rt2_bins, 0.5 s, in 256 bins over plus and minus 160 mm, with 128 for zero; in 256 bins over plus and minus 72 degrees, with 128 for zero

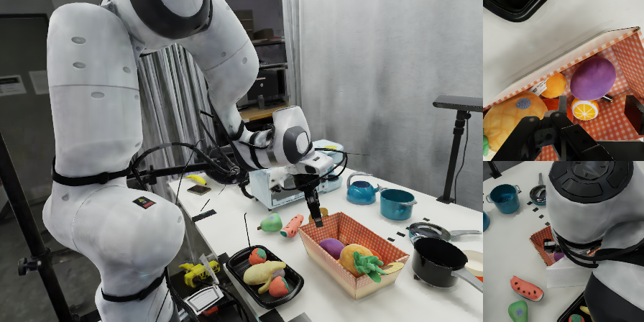R 510 107 164, 15 -13 -98, 60 80 -1, 62. Camera 34 -410 614, 41 85 -33, 87 -47 -13

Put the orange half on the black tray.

0 155 113 131 127 124 111 75
